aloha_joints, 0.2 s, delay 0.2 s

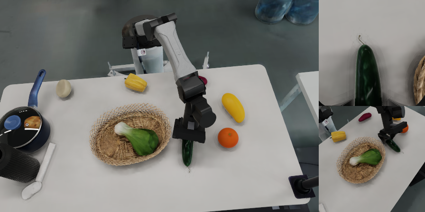R joints 21 140 119 -42 19 29, 524 165 19, 52 -15 -84, -23 -97 3, 62. Camera 826 75 879, -46 -1 -89, 5 100 -4
[0.371, 2.438, 2.077, -0.734, 0.337, 0.514, 0.83]

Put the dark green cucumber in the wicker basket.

[0.370, 2.458, 2.119, -0.729, 0.321, 0.501, 0.84]
